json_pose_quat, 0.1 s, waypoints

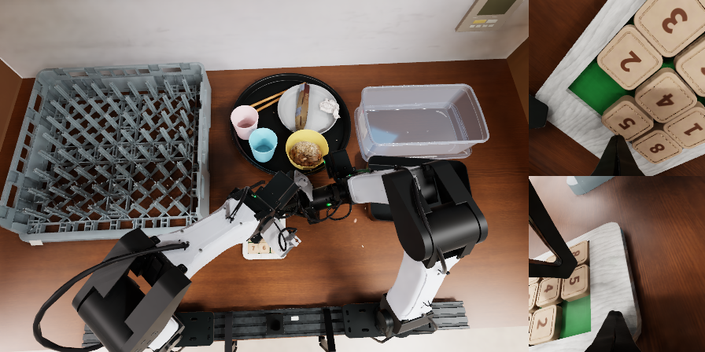R 272 -31 22, -10 87 -48, 88 -14 -45, 0. L 241 25 37, 16 -7 -98, -66 73 -16, 0. Camera 68 25 794, 37 -1 -93, -5 -100 -1
{"right": {"position": [0.272, -0.031, 0.022], "rotation": [0.457, -0.720, -0.470, -0.227], "gripper": 0.000}, "left": {"position": [0.241, 0.025, 0.037], "rotation": [0.062, -0.362, 0.928, -0.062], "gripper": 0.000}}

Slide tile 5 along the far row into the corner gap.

{"right": {"position": [0.273, -0.037, 0.009], "rotation": [0.425, -0.743, -0.471, -0.212]}, "left": {"position": [0.238, 0.032, 0.030], "rotation": [0.059, -0.362, 0.929, -0.045]}}
